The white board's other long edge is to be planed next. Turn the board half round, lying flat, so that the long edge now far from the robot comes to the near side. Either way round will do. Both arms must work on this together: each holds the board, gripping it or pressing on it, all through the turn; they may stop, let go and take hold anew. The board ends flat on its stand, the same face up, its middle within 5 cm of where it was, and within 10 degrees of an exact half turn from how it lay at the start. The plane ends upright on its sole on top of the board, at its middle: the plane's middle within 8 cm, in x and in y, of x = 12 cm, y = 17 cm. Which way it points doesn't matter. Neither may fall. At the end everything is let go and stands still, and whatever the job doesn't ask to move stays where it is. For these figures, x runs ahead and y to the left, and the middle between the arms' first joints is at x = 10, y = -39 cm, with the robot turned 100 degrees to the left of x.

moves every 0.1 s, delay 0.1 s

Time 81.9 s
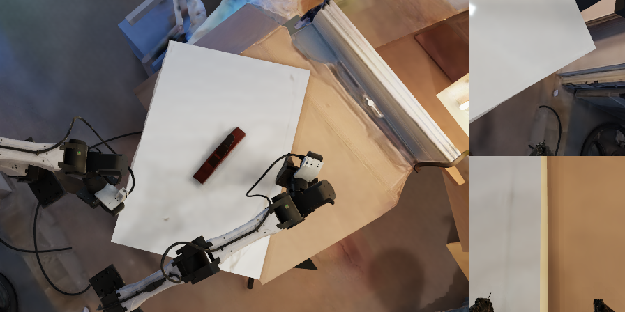C580 R544838307504559581592529474046 L412840266510578439438457435000

R500502500
R500502500
R500502500
R500502500
R493496507498501502493 L510497504500499500540
R485490513497501504493 L519493507500497499540
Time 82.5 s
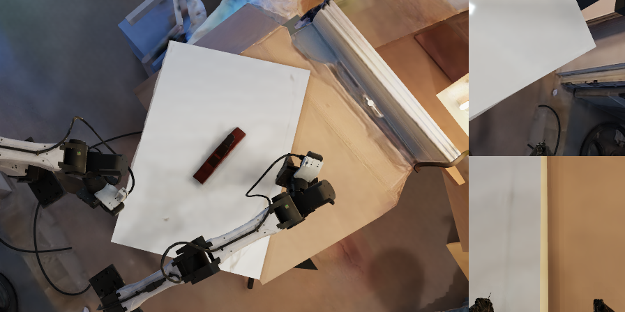C580 R544838307504559581592529474044 L411840266510578439438456435007

R487490511497502504486 L531489512500496498536
R489490509497502503486 L541485517499494497513
R493491506498502502486 L540486518499494498506
R497490502498502501486 L538487519499495498500
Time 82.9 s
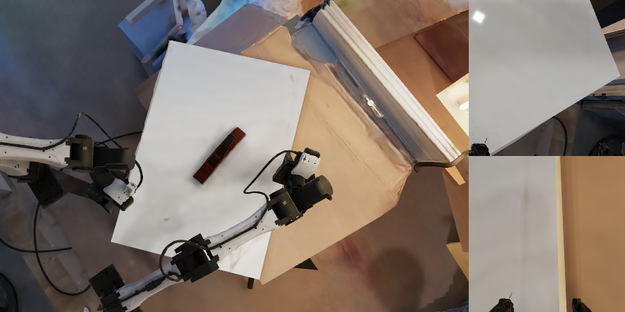C580 R542838310502560580591531474026 L421837270516578439441459431051

R499490500498503500486 L536488520498496499500
R499490500498503500489 L533489519498496499500
R499492501499502500492 L532490521498496499500
R497496501499501500494 L531491523498496500500
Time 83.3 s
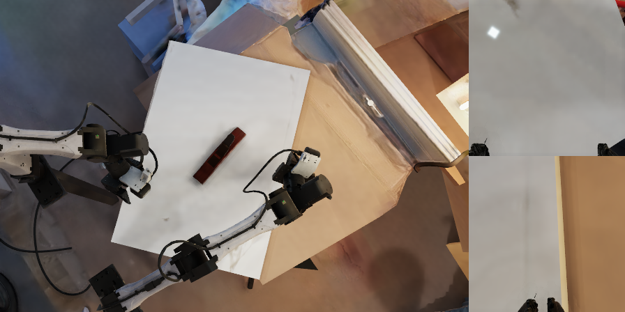C580 R542835309504560580591531472002 L434833278525576441445461426051

R497502501 L530492523498496500500
R497506501 L530493526498496500500
R497508500 L529494526498496500500
R498508499 L527494526498497500500
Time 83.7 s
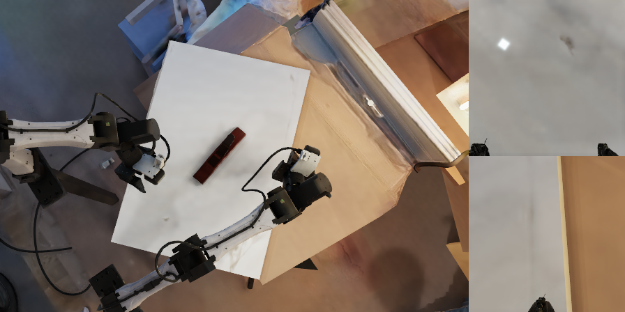C580 R541834310505560579591530472000 L445830286532575442449462423051

R499506499 L527495528498496499500
L526496530498496499500
L524497530498496500500
R491492508499501502500 L523499531498497500500
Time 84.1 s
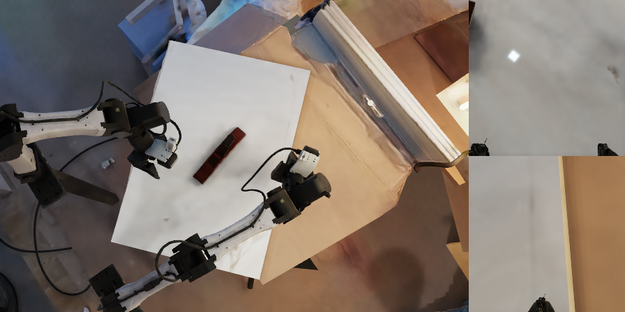C580 R541836310504561579591531471000 L453828295538574444452464420051

R481484515497501504500 L521499530498497500500
R471476522496502505500 L521500531498497500500
R475477519497501504500 L514502522
R475472517497502503500 L513503524498498500500
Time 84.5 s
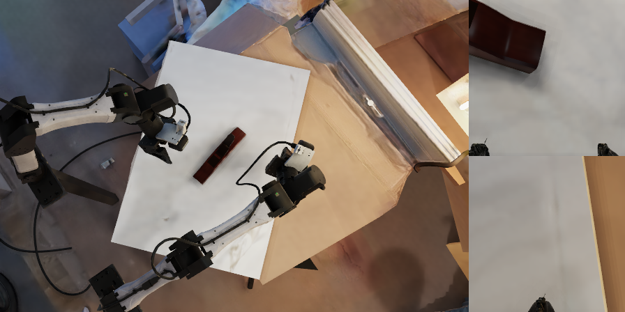C580 R533833316501564577589534470000 L461826306544572447456465417051

R476473514496504504500 L513503526498497500500
R473473514495505505500 L517503533499496500500
R480478510496504504500 L513503526
R475480512496504504500 L511504526499498500500
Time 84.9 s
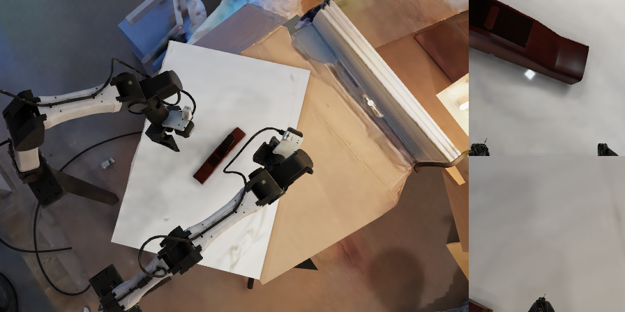C580 R525827320499568573587537467000 L466825315548572449460467415051

R472481512495505504500 L510506528498498500500
R467481512494506506500 L513506535498497500500
R474486509495505505500 L510507528498497500500
R471493508494505506500 L508507528498498500500
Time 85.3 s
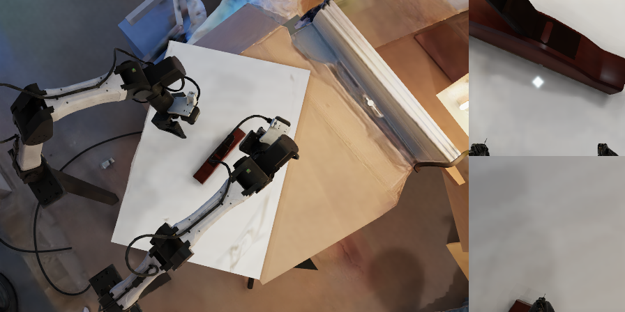C580 R515820326499570571585538463000 L470825325552571452463468413051

R469499505492506506500 L508507528498498500500
R464501505490507507500 L511507536499497499500
R472498505493505505500 L507508529498497500500
R471497505493505504500 L504509529498497500500
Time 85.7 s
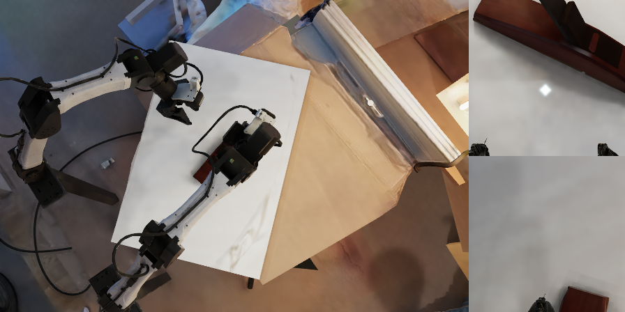C580 R503819329497575566581540458000 L472825335556569455467470411051

R469500502491506505500 L504509530498498500500
R464503500489507506500 L506510536498497499500
R471502500492506504500 L504511529
R468503499491506504500 L501512529498498500500
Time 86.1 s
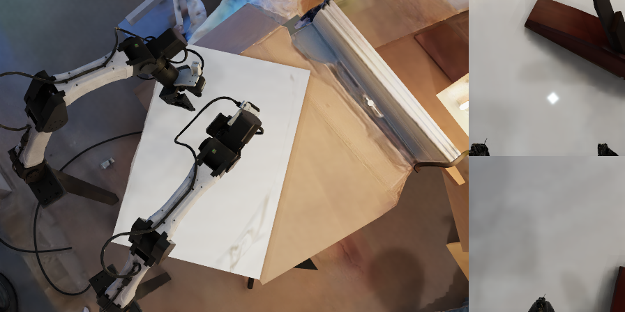C580 R494819331496579561579540453000 L474825344560568458470471409051

R468503496491507503500 L501512529498498500500
R465502496490508503500 L502512536499497500500
R473502496492506502500 L500512529498497500500
R472501496492507501500 L497514529498497500500
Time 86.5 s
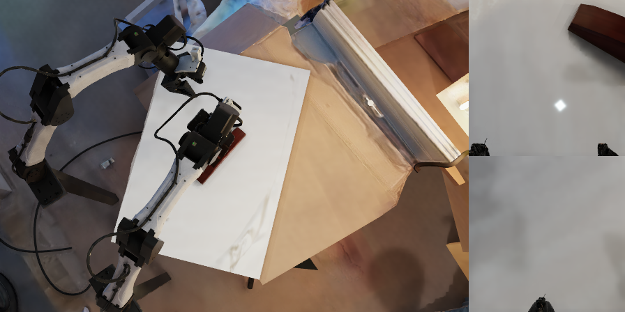C580 R481819331495584554575539447000 L475826354563567462473472408051

R470503492491508501500 L496515529498497500500
R465505489489509501500 L498515536499497499500
R473502492492507501500 L498514529
R473502491492507500500 L495515530498498500500
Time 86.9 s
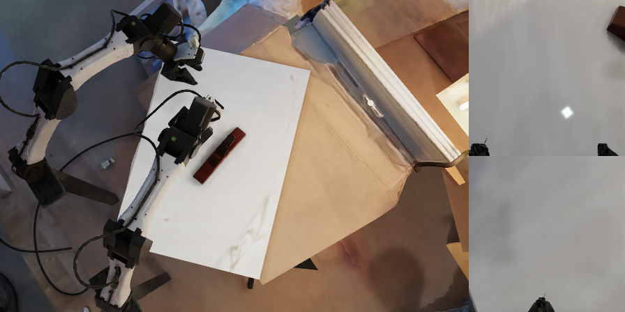C580 R467819330496588548572536441000 L474827365567566466479474406051

R473504486491508499500 L493516530498498500500
R467506483489509499500 L492517535498497499500
R475503487491507499500 L492517527498497500500
R474502486492507498500 L490518527498497500500
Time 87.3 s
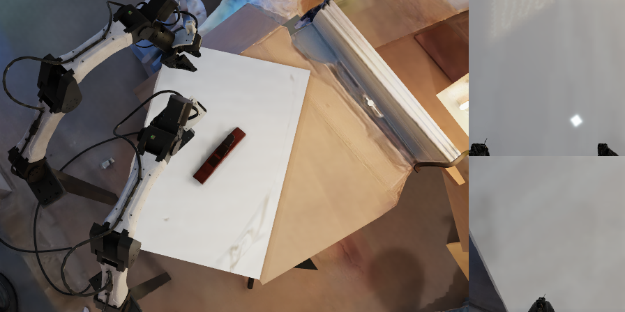C580 R456819327497591541570531435000 L472828376570565470483475405051

R475504481491508497500 L491517528498498500500
R470505476490509497500 L491518533499497499500
R477502483492508497500 L490519527
R477502481493508496500 L485521526498497501500
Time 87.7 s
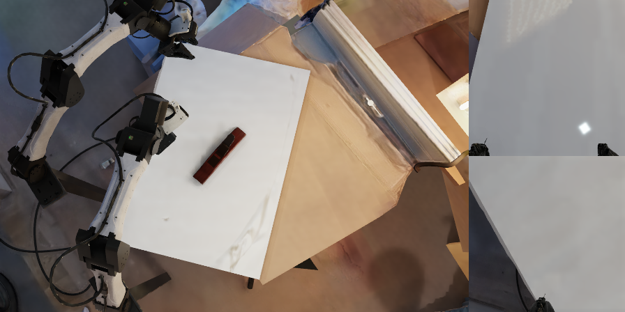C580 R445818322500594535567526431000 L470830385573564475487477404051

R479504476492509494500 L486520527498497500500
R475506470490510494500 L485520532499497499500
R481503479493508494500 L487519524
R482502477494508493500 L490518513
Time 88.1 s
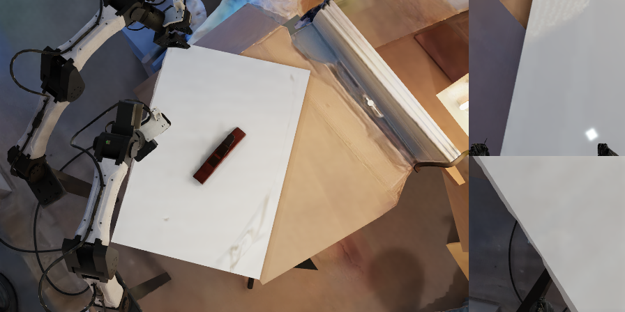C580 R437818317505595530565520426000 L467831393575563479491479403051

R484504471493509492500 L495516501497501501500
R480505466492510491500 L499514498497502501500
R485502475494508492500 L500514497497502501500
R487503472495508491500 L500513498497502501500
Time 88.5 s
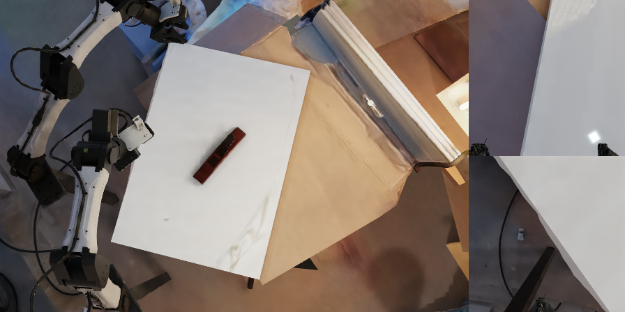C580 R428818309511596527562515423000 L464832396575563480492478403051

R490505467494510489500 L499510497
R486506461494510488500 L499504498
R490502472496508490500 L499498499
R494506470497508488500 L500497501
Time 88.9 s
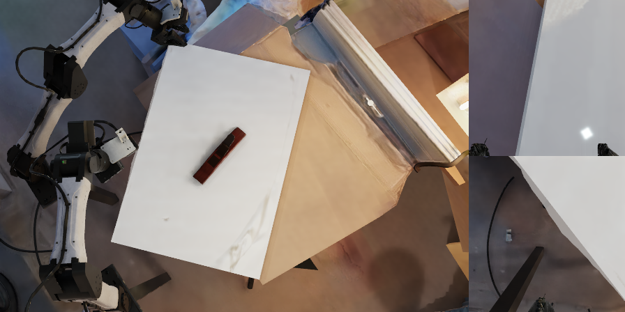C580 R420818300518595524559509420000 L464836395574563477491475404051

R497511466498509486500 L500497501
R495515459498510484500 L500497501
R496509473500507487500
R501513478503508488500
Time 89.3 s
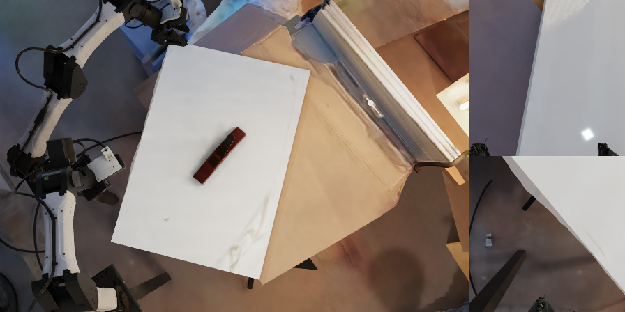C580 R413822287528594521557501418000 L464835396574563477490476403051

R504520478505508487500
R504526474505508486500
R501518484506505488500
R505514492508505490500
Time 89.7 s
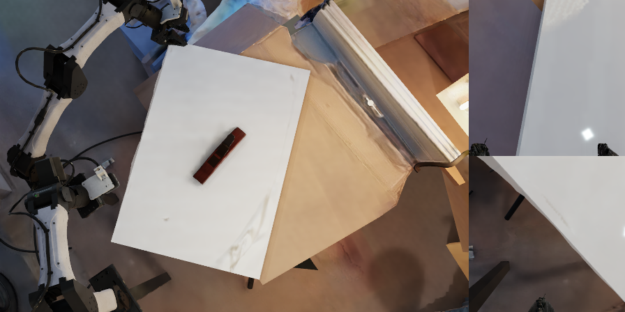C580 R412829278536591520553497416000 L464835396574563477490476403051

R508512495509505491500
R508513493507504491500
R507511494506503492500
R507508497506503492500
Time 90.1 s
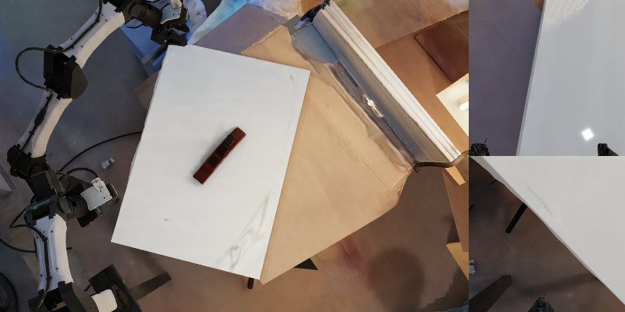C580 R412834274541588525551500414000 L464835396574563477490476403051

R507506498505503493500
R507505498504503493500
R507505498503502493500
R507506497503502493500
